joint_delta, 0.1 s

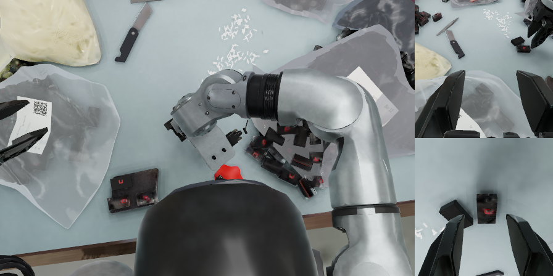R joints -100 -21 89 14 -33 -39 58, 249 37 41, 14 7 -99, -50 87 -1, 38. L joints -37 104 -67 21 -95 -30 -76, 250 272 160, 47 -79 -39, -85 -52 2, 48. Camera 109 18 698, 16 -1 -99, -9 -100 0

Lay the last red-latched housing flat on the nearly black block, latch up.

R499499498499496501499501 L500500500500500500500501
